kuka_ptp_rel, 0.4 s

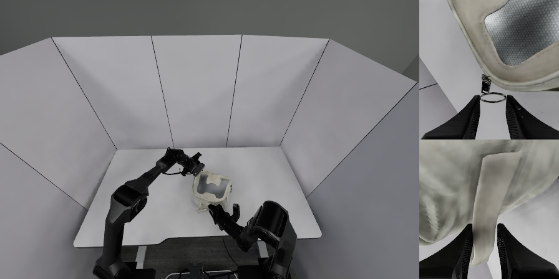R joints 56 107 -12 17 -68 97, 239 -65 81, 73 57 -38, -38 -12 -92, 25. L joints -29 123 -105 -18 49 119, 446 2 135, 28 -43 -86, -59 63 -51, 28. Camera -89 -34 904, 70 -3 -71, -3 -100 1

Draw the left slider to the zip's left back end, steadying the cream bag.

R: PTP_REL {A1 0.04, A2 0.10, A3 0.01, A4 0.56, A5 -0.33, A6 0.52}
R: GRIP(14.2)
L: PTP_REL {A1 -0.08, A2 -0.39, A3 0.36, A4 0.16, A5 -0.37, A6 -0.51}
L: GRIP(40.6)
